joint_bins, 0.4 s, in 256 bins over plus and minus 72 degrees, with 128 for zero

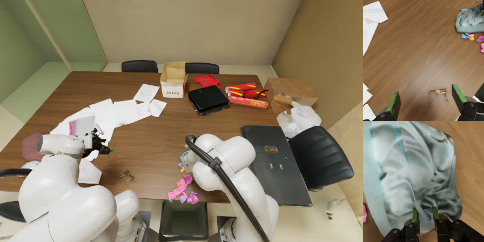R joints 59 29 -28 -142 16 169 -29, 442 -117 82, 12 -13 -98, 73 -66 18, 25. L joints 37 -29 4 -156 -45 125 108, 372 456 373, 47 -39 -79, -63 -78 0, 88. Camera -91 -12 1187, 63 4 -77, 6 -100 -1

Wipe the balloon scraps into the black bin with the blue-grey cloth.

115 131 144 139 112 130 97 1 128 128 128 128 128 128 128 255
